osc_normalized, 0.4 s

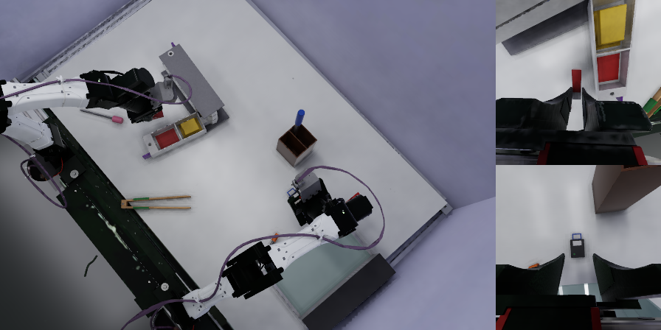R 452 -295 61, 9 71 -70, 99 -11 0, 58. L 281 193 66, 39 -22 -89, -43 -90 3, 18. Camera 199 -348 1356, 15 18 -97, 75 -66 0

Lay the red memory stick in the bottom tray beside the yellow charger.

[0.000, 0.000, 0.000, 0.000, 0.000, 0.000, -0.35, -0.065, -0.221, 0.013, -0.009, 0.000, 0.064, 0.91]
